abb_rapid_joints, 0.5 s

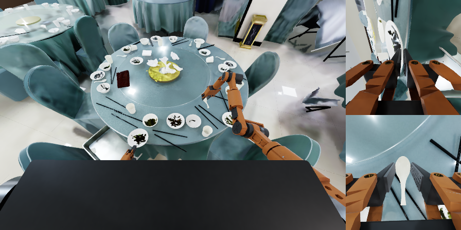R joints 148 -94 -74 -37 -10 76 -17, 692 -273 87, 33 6 -94, 17 -99 0, 32. L joints -34 -101 119 -119 71 20 45, 289 243 59, 83 -8 -56, -56 5 -83, 4. Torso joints 27. Base. Camera 58 -1 823, 54 -1 -84, 0 -100 1
T_ROB_R: MoveAbsJ [148.2,-93.7,-73.7,-37.4,-10.1,75.6,-17.2], vmax, fine, tool0;
T_ROB_R: g_MoveTo 32.4;
T_ROB_L: MoveAbsJ [-33.6,-101.2,119.1,-118.9,70.5,19.7,44.5], vmax, fine, tool0;
T_ROB_L: g_MoveTo 4.4;
Set_torso [27.1];
Set_base [0.0,0.0,0.0];

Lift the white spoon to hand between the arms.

T_ROB_R: MoveAbsJ [147.4,-96.2,-73.3,-41.2,-11.5,78.4,-10.1], vmax, fine, tool0;
T_ROB_R: g_MoveTo 21.8;
T_ROB_L: MoveAbsJ [-33.8,-103.7,116.8,-119.2,71.4,19.8,43.3], vmax, fine, tool0;
T_ROB_L: g_MoveTo 0.0;
